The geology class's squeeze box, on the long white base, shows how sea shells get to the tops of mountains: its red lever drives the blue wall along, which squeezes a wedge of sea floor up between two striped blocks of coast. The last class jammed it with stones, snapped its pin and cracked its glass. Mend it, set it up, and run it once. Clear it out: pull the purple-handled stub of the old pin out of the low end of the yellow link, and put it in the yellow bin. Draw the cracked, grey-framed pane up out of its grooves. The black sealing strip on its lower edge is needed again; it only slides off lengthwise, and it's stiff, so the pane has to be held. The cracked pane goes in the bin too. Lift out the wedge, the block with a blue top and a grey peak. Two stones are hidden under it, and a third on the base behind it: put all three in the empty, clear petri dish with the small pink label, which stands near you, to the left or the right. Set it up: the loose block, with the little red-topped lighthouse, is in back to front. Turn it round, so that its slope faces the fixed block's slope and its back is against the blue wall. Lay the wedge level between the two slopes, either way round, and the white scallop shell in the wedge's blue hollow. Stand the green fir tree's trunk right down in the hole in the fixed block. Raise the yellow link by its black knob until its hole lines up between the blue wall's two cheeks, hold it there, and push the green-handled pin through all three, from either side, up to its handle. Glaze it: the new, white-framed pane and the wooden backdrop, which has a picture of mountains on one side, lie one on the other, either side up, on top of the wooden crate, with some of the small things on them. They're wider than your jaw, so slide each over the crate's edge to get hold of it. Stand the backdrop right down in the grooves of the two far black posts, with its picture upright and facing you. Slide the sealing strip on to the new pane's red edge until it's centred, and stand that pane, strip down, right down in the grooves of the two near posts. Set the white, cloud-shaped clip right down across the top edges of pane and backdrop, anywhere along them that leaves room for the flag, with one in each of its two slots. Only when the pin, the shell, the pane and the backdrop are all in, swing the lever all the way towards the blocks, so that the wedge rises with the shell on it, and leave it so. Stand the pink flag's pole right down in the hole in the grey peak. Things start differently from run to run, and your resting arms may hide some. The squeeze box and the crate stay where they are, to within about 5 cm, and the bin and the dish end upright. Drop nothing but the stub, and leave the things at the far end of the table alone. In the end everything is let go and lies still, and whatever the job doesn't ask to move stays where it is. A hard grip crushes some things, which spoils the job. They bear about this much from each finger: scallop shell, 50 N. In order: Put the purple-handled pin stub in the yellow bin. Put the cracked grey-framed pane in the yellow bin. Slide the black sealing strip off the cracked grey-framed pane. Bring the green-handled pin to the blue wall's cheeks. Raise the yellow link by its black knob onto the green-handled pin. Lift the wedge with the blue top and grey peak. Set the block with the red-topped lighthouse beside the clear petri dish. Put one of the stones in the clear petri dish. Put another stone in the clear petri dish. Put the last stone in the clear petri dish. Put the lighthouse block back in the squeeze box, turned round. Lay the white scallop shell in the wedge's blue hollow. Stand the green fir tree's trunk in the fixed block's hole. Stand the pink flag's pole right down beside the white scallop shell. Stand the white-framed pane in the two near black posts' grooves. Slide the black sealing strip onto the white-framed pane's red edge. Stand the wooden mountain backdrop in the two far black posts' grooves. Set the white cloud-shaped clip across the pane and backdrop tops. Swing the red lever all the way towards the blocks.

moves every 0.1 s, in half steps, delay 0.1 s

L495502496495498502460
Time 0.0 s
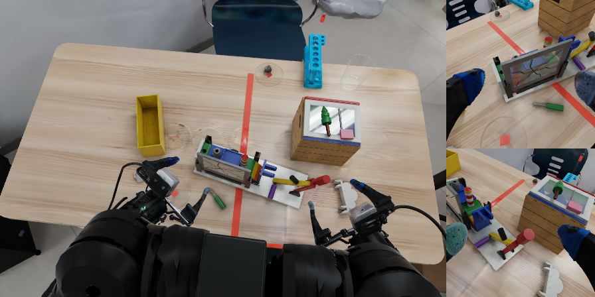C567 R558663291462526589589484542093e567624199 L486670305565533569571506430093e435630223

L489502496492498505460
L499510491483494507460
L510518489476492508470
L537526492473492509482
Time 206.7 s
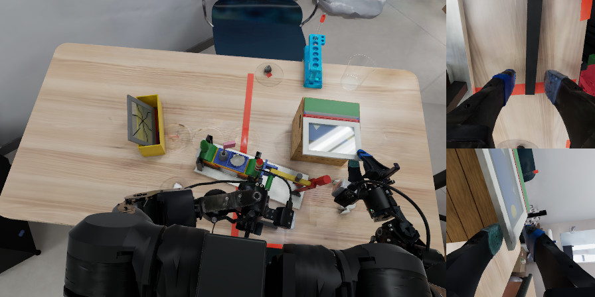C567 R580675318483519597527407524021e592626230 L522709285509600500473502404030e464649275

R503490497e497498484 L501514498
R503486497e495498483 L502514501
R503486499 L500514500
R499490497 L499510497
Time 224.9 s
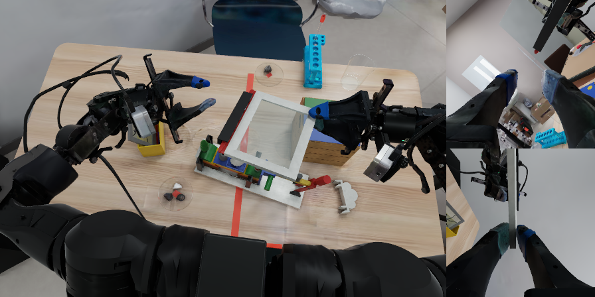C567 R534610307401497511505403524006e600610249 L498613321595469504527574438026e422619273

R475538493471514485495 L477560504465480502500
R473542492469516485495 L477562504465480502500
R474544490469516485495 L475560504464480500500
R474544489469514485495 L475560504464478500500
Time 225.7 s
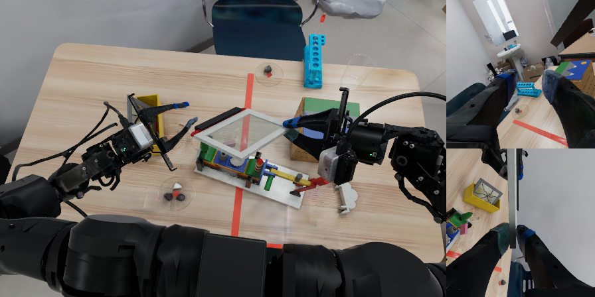C567 R527623308411529535498420560006e601606244 L488635324587480545549539422026e417614263

R474534489474512489495 L468568476468484505500
R476524489481506493495 L476554478475490506500
R476524489484506492495 L476554478476490506500
R477528494480510491495 L470560478475486506500
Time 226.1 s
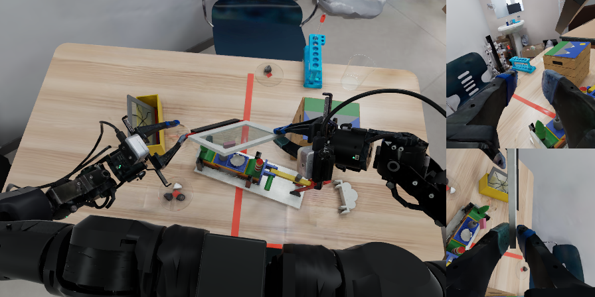C567 R524629308417541538498430572006e600608246 L482646321582493557556525421026e416612261

R478526490482506491495 L472558477475488506500
R478524490482508491495 L472558477474488508500
R477528492479512488495 L468562476474486508500
R478524490482508491495 L473556475476490506500
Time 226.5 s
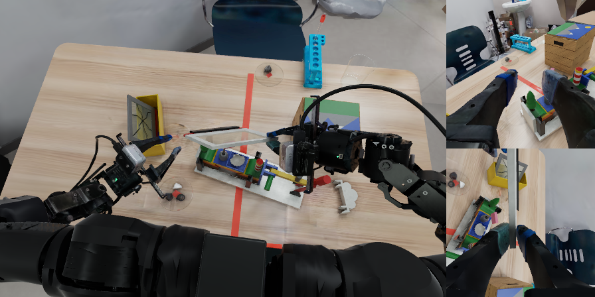C567 R521634308425553540501441581006e599610251 L477657317577505564563514424026e416611260

R476524491482508491495e491502537 L473558475475490506500
R476530496479514488495e487504548 L469564474471486504500
R479522492484506492495 L478550477477490504500
R479524492482508491495 L487534483484496503500
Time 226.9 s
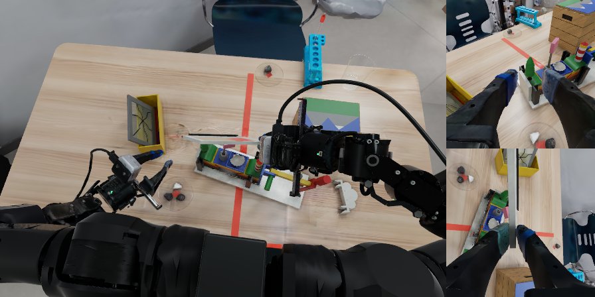C567 R518638308433563539506452588006e597613259 L470668313570519568569504428026e416611259

R480536497476516485495 L488528485487496502500
R474538497474516484495 L491522488491496501500
R474536495473516486495 L501512492
R478538496472516483495 L502506494
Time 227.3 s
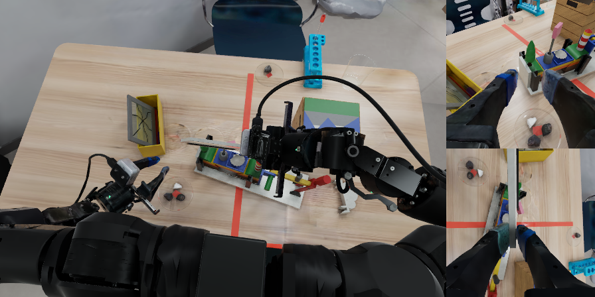C567 R514644308444575535513467593006e592616268 L468672312568524569571501429026e416611259

R478540496472516483495 L501504496
R485546499474516484495 L501504496
R496556501472516483495 L501504496
R507562505475516482495 L501504496
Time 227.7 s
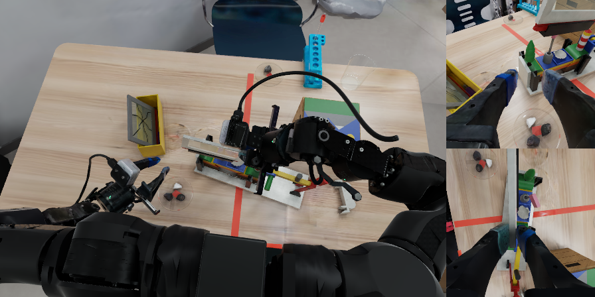C567 R511651308456586525523485596006e584618277 L469672312568524569571500429026e416611258

R511558506478514485495
R511548504483510488495e482520504
R508542501488506491495e485520501
R502534501491504495495
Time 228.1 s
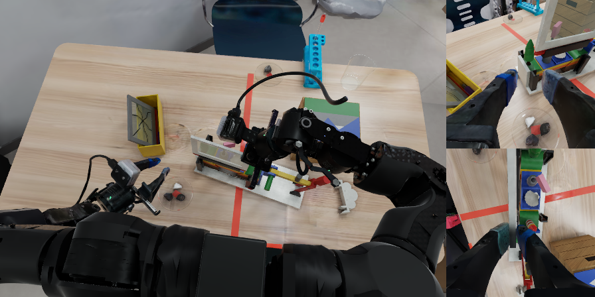C567 R513661309466593515532497595006e580621280 L469672311568525569571500430026e416611258

R501524504497502497495
R499522502498500495495
R500522500498500495495
R500518500
